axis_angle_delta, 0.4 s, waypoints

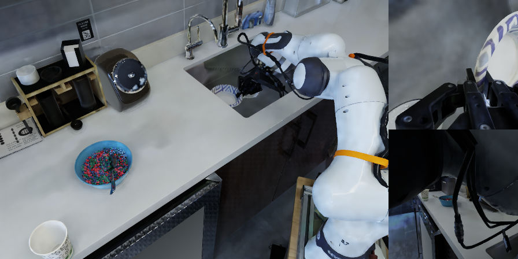R 397 -648 67, 48 22 -85, 77 36 52, 15. Camera 257 466 1022, 21 -65 -73, -95 -31 0

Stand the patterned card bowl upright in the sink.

position: 1.5 -2.2 -0.2; rotation: 0.01 0.02 -1.00 22.2; gripper: 1.4
